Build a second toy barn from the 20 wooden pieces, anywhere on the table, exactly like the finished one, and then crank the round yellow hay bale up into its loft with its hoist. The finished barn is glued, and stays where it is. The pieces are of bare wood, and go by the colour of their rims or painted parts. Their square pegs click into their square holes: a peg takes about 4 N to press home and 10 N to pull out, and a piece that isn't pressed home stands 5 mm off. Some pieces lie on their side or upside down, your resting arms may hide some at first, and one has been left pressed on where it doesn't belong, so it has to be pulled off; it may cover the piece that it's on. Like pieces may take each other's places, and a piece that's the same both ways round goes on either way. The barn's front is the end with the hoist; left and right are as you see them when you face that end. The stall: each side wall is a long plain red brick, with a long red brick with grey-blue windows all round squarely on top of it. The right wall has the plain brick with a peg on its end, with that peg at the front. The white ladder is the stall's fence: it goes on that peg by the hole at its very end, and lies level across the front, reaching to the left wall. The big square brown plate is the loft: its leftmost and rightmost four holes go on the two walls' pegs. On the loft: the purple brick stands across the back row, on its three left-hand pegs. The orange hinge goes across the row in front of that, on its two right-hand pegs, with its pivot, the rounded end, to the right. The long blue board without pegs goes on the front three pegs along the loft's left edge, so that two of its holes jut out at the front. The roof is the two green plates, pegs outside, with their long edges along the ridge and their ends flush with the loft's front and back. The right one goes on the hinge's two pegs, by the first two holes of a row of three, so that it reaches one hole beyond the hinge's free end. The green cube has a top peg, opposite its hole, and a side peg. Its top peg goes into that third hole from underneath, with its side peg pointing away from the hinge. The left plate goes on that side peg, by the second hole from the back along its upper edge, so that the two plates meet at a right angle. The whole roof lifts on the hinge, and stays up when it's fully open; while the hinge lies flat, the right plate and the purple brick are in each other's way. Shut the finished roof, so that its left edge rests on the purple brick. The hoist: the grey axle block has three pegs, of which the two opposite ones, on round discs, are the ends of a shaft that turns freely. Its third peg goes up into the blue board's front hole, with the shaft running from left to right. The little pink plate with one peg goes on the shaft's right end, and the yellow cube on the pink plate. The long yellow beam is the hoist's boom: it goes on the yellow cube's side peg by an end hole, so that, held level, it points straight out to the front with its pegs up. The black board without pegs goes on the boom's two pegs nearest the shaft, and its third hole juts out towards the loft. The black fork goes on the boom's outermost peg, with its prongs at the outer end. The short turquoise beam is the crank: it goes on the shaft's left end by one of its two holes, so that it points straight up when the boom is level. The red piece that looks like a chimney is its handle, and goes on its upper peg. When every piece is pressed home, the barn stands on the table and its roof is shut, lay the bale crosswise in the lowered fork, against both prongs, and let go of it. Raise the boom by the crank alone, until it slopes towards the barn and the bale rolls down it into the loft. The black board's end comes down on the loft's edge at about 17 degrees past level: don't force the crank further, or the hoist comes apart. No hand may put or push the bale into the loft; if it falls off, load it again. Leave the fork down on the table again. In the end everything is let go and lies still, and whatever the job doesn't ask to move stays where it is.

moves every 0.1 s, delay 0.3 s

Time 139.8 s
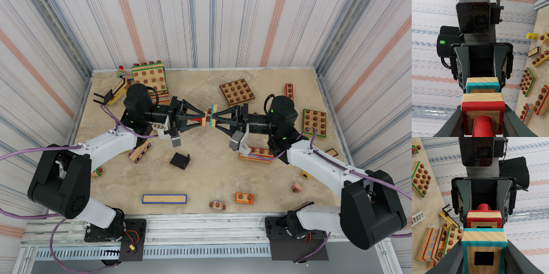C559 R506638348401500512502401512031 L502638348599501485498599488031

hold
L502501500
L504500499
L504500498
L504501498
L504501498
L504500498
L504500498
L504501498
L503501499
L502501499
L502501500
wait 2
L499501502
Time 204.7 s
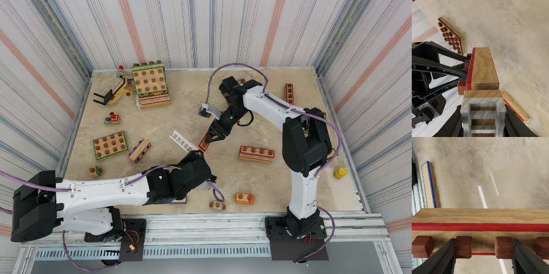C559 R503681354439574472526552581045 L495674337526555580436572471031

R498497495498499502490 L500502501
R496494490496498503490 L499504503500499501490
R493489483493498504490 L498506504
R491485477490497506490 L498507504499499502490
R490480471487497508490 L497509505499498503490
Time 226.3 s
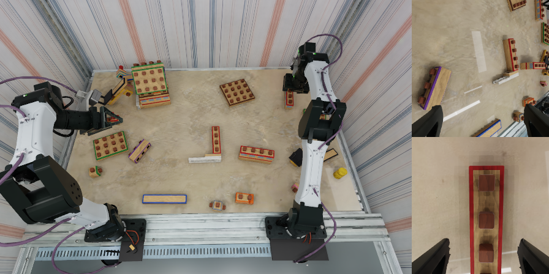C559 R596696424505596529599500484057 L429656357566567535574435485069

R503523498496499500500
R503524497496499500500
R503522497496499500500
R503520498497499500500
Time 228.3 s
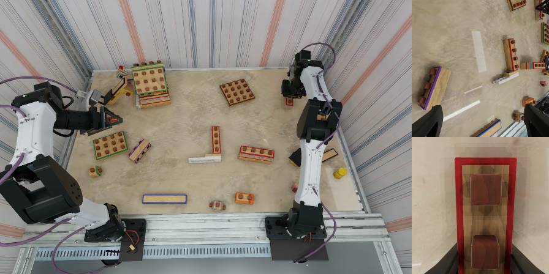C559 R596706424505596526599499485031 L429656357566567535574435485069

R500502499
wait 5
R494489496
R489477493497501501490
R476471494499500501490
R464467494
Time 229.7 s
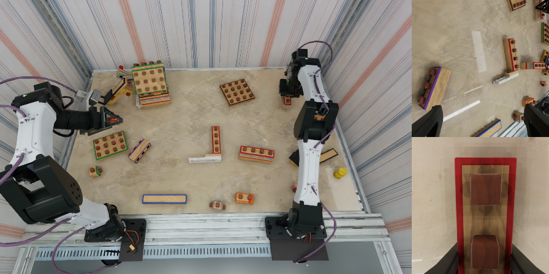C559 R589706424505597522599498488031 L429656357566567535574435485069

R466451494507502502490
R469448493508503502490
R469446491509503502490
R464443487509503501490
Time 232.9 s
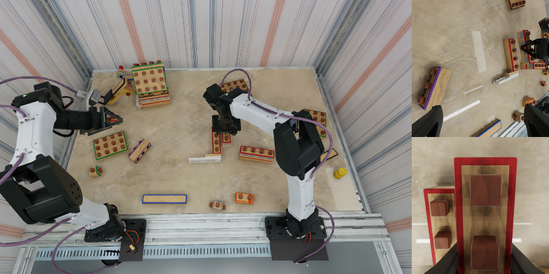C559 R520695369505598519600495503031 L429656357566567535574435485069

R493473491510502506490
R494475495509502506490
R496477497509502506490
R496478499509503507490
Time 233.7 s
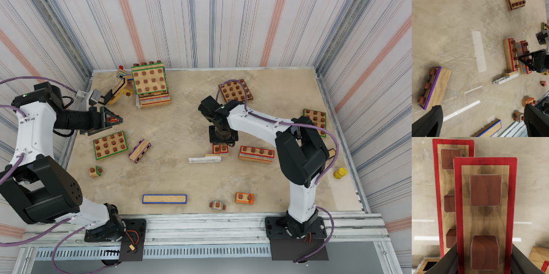C559 R518697361505598520600494505031 L429656357566567535574435485069

R495478502508502506490
R495478502507502506490
R495478502507502506490
R495478501507502506490
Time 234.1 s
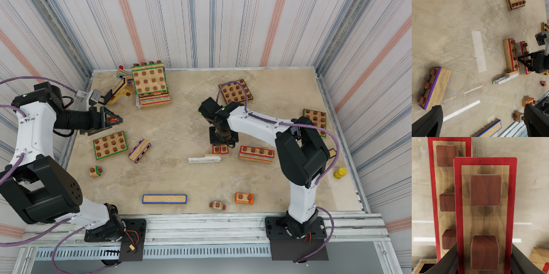C559 R518698361505598521600494505031 L429656357566567535574435485069

R495478502507502506490
R495478502507502506490
R496479503506502505490
R498485503504501504490
R500493502
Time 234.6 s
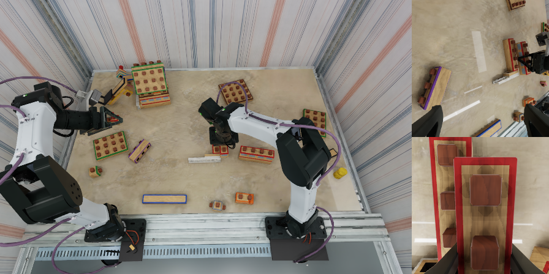C559 R517696361503597523600496504031 L429656357566567535574435485069

hold
R502502500
R502502500
R502501500
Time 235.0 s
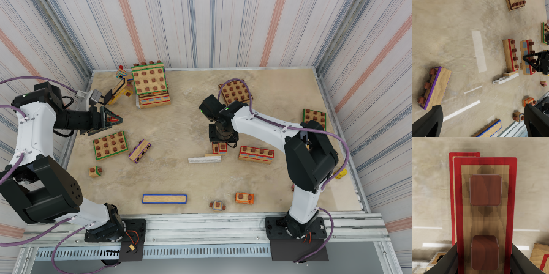C559 R516692361499596527600500503031 L429656357566567535574435485069

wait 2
R495501504499500499490
R490501507498500498490
R488501510497501498490
R488505511497501497490
R494513504495501496490
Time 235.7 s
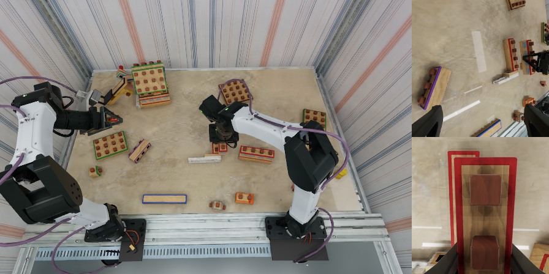C559 R516691362499596528600500503031 L429656357566567535574435485069

R497516500495500495490
R497514500495500496490
R497513500496500496490
R497515500496500497490
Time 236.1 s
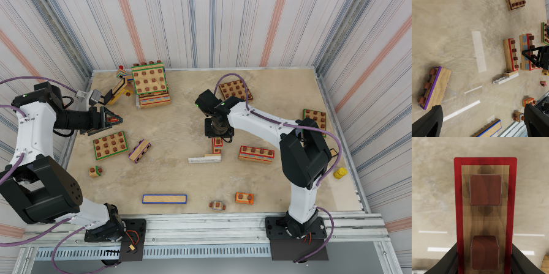C559 R512690366498596529600502503031 L429656357566567535574435485069

R499516498496500497490
R499515498496500497490
R499514498496500497490
R499514498496500496490
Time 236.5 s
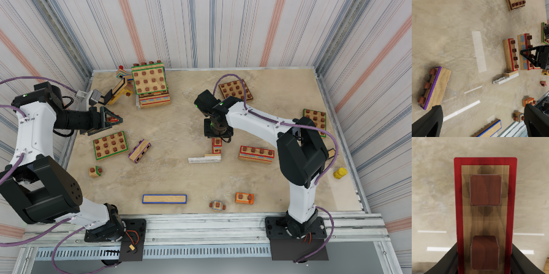C559 R512691366498596529600501503031 L429656357566567535574435485069

R499514498496500496490
R499514498496500497490
R499510498497500497490
R499503499
R499499499
R500498499
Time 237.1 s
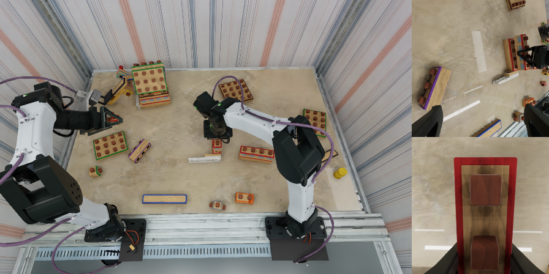C559 R512695366500596526600499502031 L429656357566567535574435485069

R502500498
R502501498
R502501499
hold
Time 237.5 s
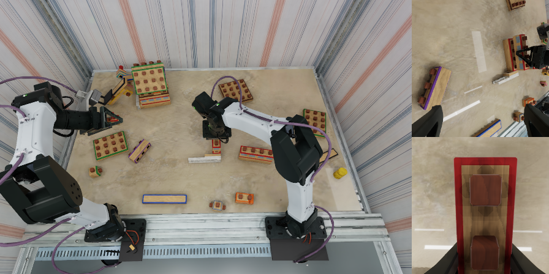C559 R511694366500597526600499503031 L429656357566567535574435485069

hold
hold
hold
R500502499
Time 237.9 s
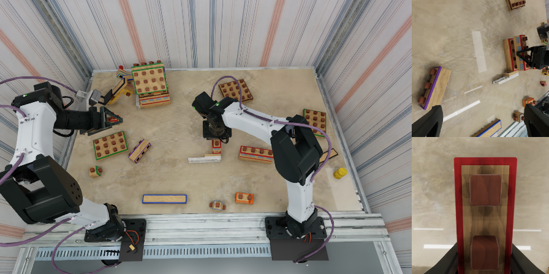C559 R511695366501597526600498503031 L429656357566567535574435485069

R499503499
R499503499
R500503499
R500503499
R500502499
R500502499
R500502499
R500502499
R501502499
R501502499
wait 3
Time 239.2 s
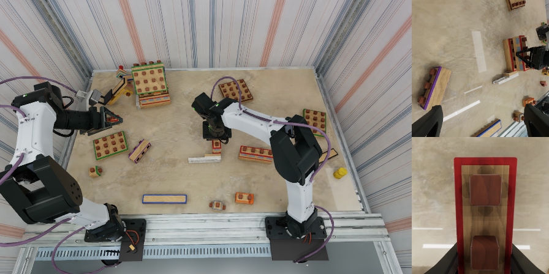C559 R511695365502597525600498503031 L429656357566567535574435485069

R500499502500500501490
R501499502
R501499502
R501499502
R500499502
R500499502
R500499502
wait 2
R499499501500500502490
R500498501
R500498501
R500498500
R500498499
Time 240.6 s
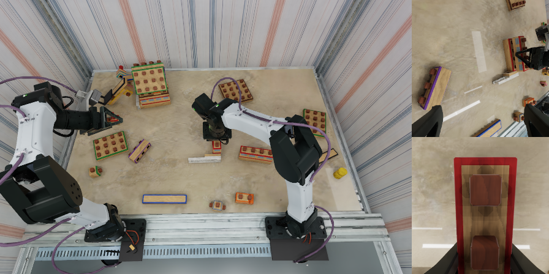C559 R511696366501597525600498502031 L429656357566567535574435485069

R500498499
R500498499
R500497499
R500497500
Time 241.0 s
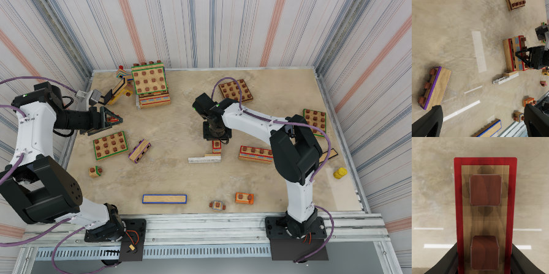C559 R511696366501597525600499502031 L429656357566567535574435485069

R500497500
R500497500
R500497500
R500497500
R500497500
R500497500
R500497500
R500497500
R500498500
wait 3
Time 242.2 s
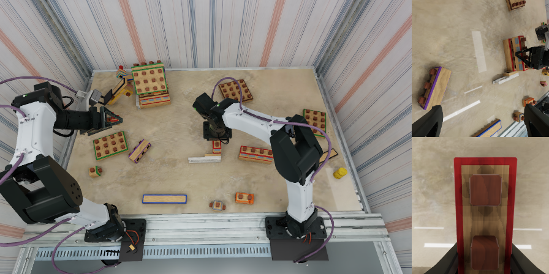C559 R511696366500597525600499502031 L429656357566567535574435485069

hold
R499501500
R498502500501500500490
R498503500
R499505499
R498504500
R498503500
R498503500
R498503500
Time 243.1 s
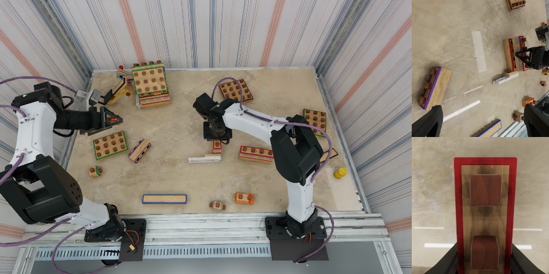C559 R512696365500597525600499502031 L429656357566567535574435485069

R498503500
R499502501
R499501501
hold
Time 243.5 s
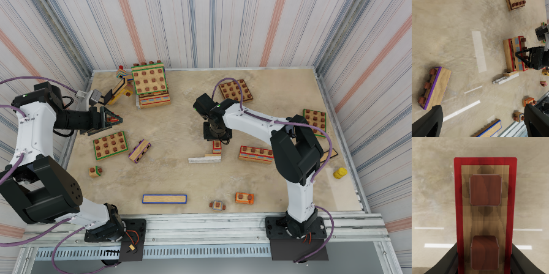C559 R512696365500597525600499502031 L429656357566567535574435485069

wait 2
R501508498498500499490
R502516495496499499490
R503526491494499498490
R505534487491499497490
R507543483488499496490
R509552479485499494490
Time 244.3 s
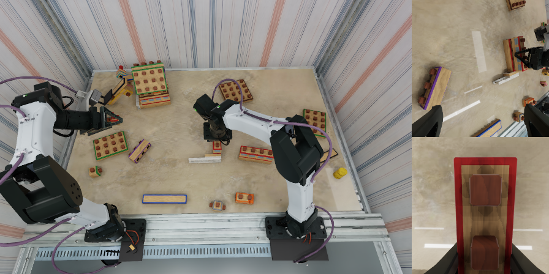C559 R512697365500597525600500502031 L429656357566567535574435485069

R512564472482499493490
R516576465478499491490
R516575466478499491490
R514570467479499491490
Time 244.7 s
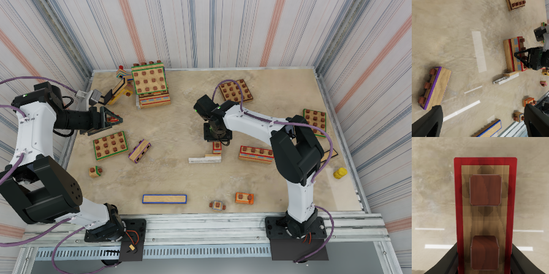C559 R512698365499597526600500502031 L429656357566567535574435485069

R514569467479499491490
R514569467478499491490
R515569467478499491490
R515569467479499491490
R515569467479499491490
R514569467478499491490
R515569467478499491490
R515569467478499491490
R515569467479499491490
R514569467479499491490
R514569467478499491490
R500500500500500500490
hold
R501503498
R501504497
R501504497
R501504497
R501504497498500500514
R501504497498500500513
R501504497498500500512
hold
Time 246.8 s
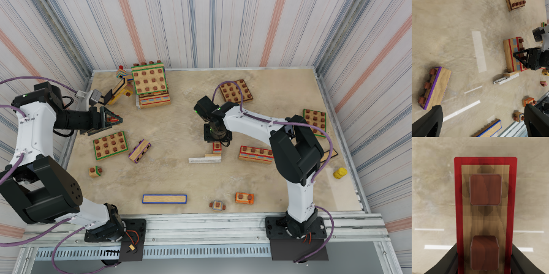C559 R512699365499597526600500503031 L429656357566567535574435485069

hold
hold
R503488492498499498500
R506476485496498496500
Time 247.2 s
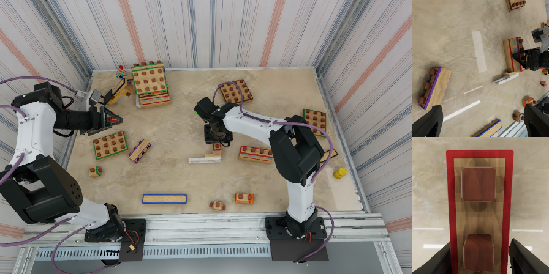C559 R512699365500597525600500503043 L429656357566567535574435485069

R511462484496492496500
R514449485496486497500
R520452489497479498500
R525463491496474497500
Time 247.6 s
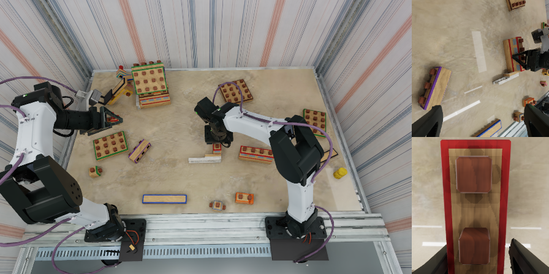C559 R513698363501597522600498504043 L429656357566567535574435485069

R532477492495472496500
R533486491493471495500
R532490487493470496516
R531492484493469496516
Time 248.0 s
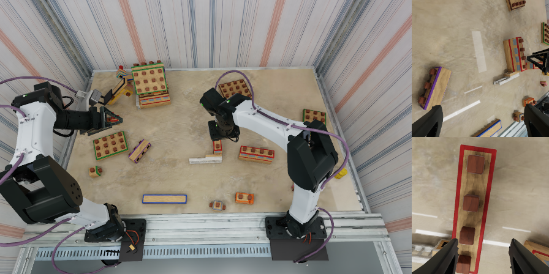C559 R518685362497597522597498523043 L429656357566567535574435485069

R530492482494469497508
R528492482495469498500
R527493482495469499500
R526494482496469500500
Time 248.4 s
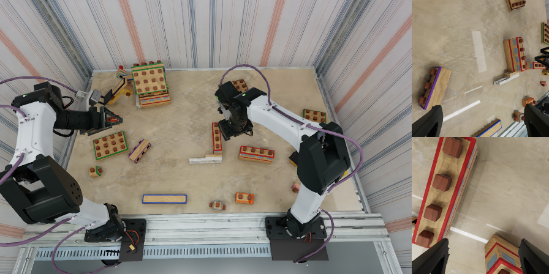C559 R528683361495598517588497547058 L429656357566567535574435485069

R525497482497469501500
R523499482497469502500
R521501482498469502500
R519502483499468503500
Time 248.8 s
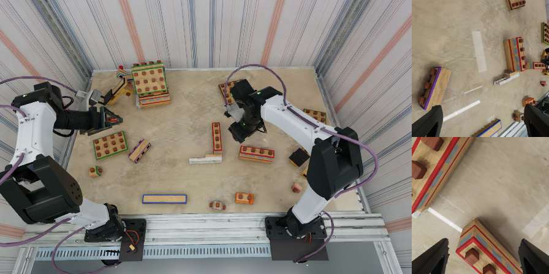C559 R536682359491599514573497568058 L429656357566567535574435485069

R518504481500468504500
R517503482501469505500
R514503484502470506500
R510502486503473506500
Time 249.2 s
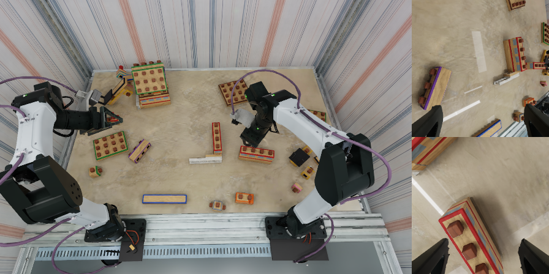C559 R544684354487599509553499585058 L429656357566567535574435485069

R507501489503476506500
R504500491503482505500
R503499494503486505500
R502499494502489505500
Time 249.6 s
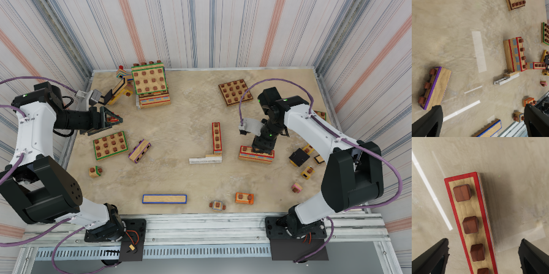C559 R550686349483598505532501595058 L429656357566567535574435485069

R503499494502491504500
R503500494502492504500
R502499493501493504500
R500498495501495504500
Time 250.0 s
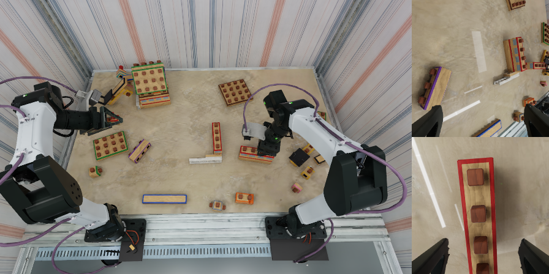C559 R552687348480598505522500598058 L429656357566567535574435485069

R498497497501496504500
R497497498501497503500
R497497498500498503500
R498497498500498503500
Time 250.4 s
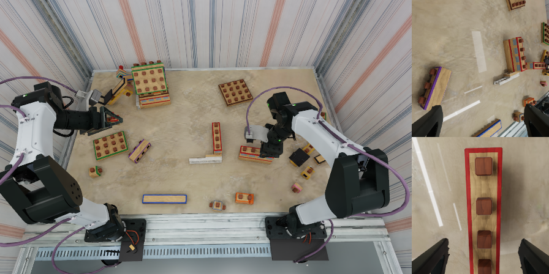C559 R553687347479598505518499598058 L429656357566567535574435485069

R498497498500498503500
R498497499
R498498499
hold
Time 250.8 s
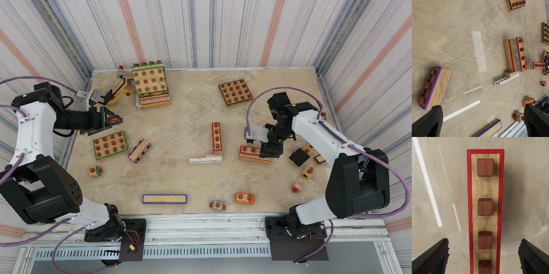C559 R553687347478597505517499599058 L429656357566567535574435485069

hold
hold
hold
hold
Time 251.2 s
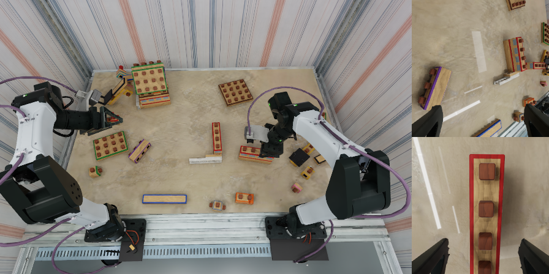C559 R552687347476597505516499599058 L429656357566567535574435485069

R498509503501501501500
R495516507502502501500
R495515507502502501500
R494516508
R494517508
R494520505
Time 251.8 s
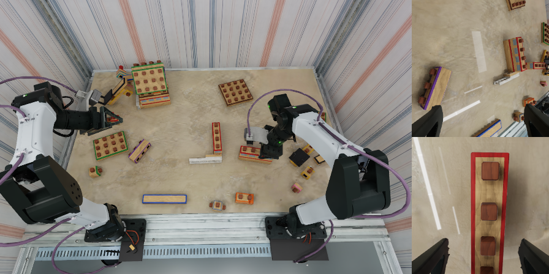C559 R552690346476597505516498599058 L429656357566567535574435485069

R494519504
R494519503497502500500
R494519501497502500500
R494516501497501500500
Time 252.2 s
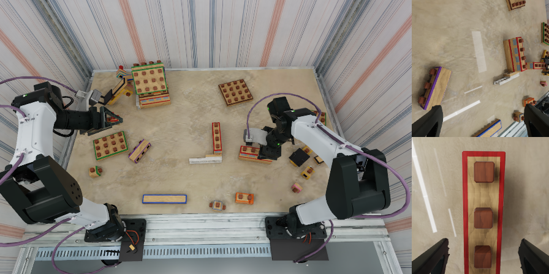C559 R552693348475596509516495599058 L429656357566567535574435485069

R494516499496501500500
R494516499496501500500
R495516497495501499500
R495514497496501499500
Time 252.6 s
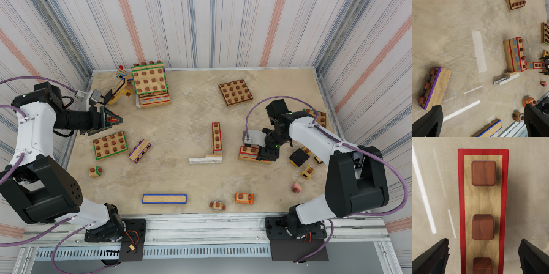C559 R551695348475596509516496599058 L429656357566567535574435485069

R496511498496501499500
R496510499496502499500
R497510499496502499500
R497510499496502499500
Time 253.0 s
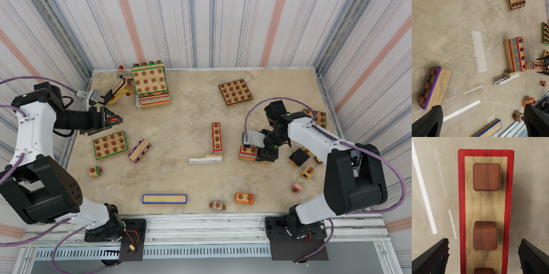C559 R551697348475596508516496599058 L429656357566567535574435485069

R498507499
R499503500499501500460
R499501501500500500460
R500501501500500500460
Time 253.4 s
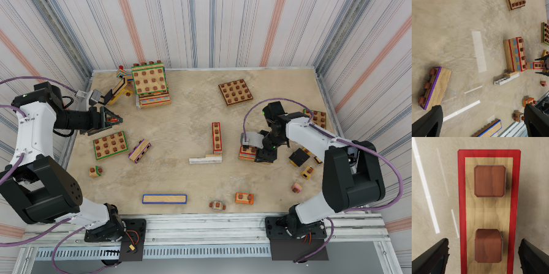C559 R550699347475597505517499599058 L429656357566567535574435485069

R500501500500500500470
R500501500500500500469
R500501499500500500469
hold
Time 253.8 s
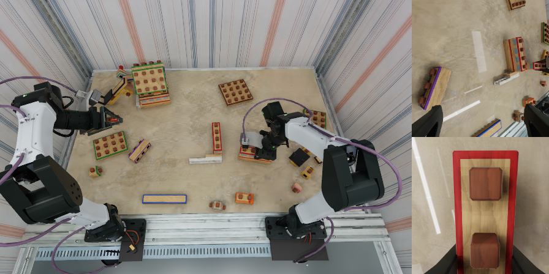C559 R550699347475597505517499598031 L429656357566567535574435485069

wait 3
R502488495497503498490
R503475491494506497490
R500467497493510496490
R497460504494512495490
R496460509496514494490
R497465507494515493490
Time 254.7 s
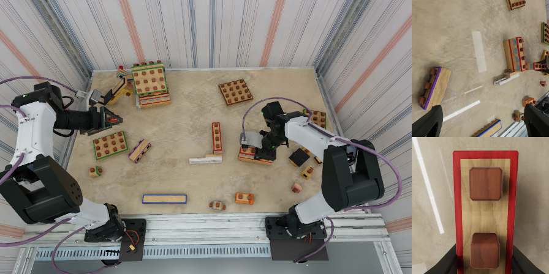C559 R550697346476597503520502598031 L429656357566567535574435485069

R494460509493519491490
R489451513493522490490
R483449516496525491490
R483453514497527491490
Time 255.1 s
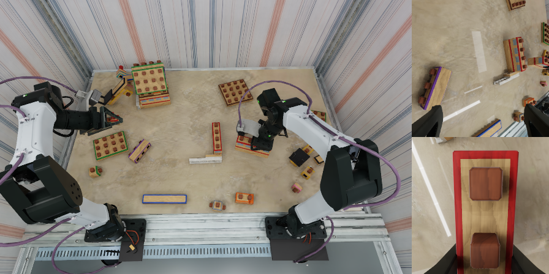C559 R545685352478597504534504594031 L429656357566567535574435485069

R484468510496529491490
R483478510496530491490
R481485511497530491490
R480488512499530492490
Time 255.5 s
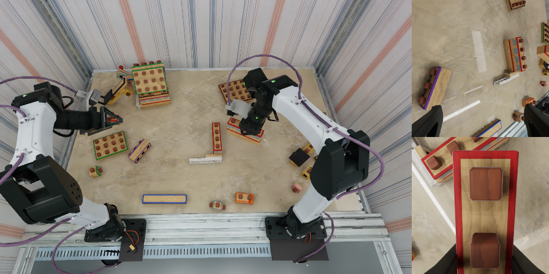C559 R534671360482598508554503584031 L429656357566567535574435485069

R479490512501530492490
R478491511502530493490
R476493511503530494490
R475495511504531495490
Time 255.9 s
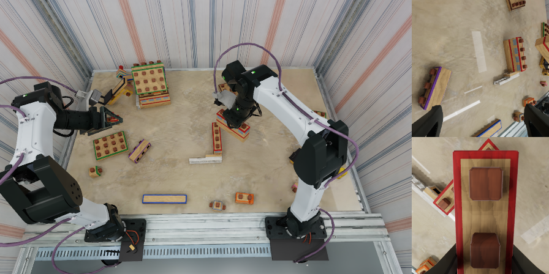C559 R524669363487599509571503570031 L429656357566567535574435485069

R474498511506531496490
R473500511507530497490
R485498509506523497490
R484502510507522498490
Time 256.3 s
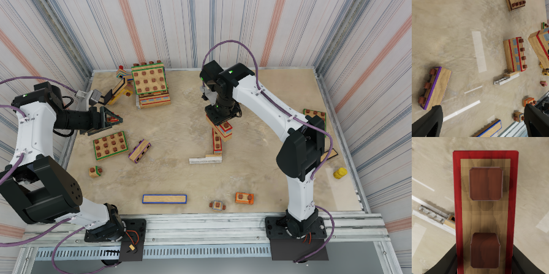C559 R509670366492599513588502547031 L429656357566567535574435485069

R482506511509523499490
R484505513509520499490
R477510511510519500490
R475511512511519501490
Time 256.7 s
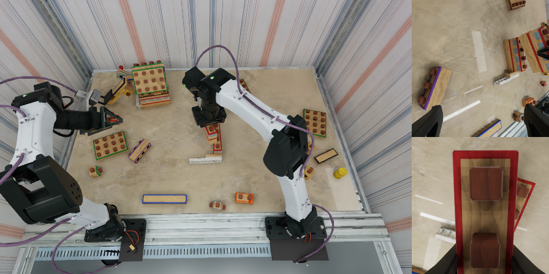C559 R501674365495599515596500527031 L429656357566567535574435485069

R476510514512518502490
R479510513511515502490
R484508513511513501490
R489507513510511500490
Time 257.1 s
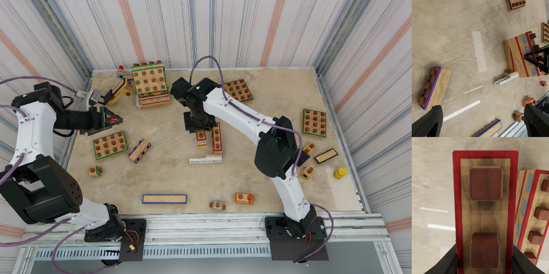C559 R493681363498599517599500512031 L429656357566567535574435485069

R493508512509509499490
R496507511508507498490
R501507510507504497490
R504507510506502496490
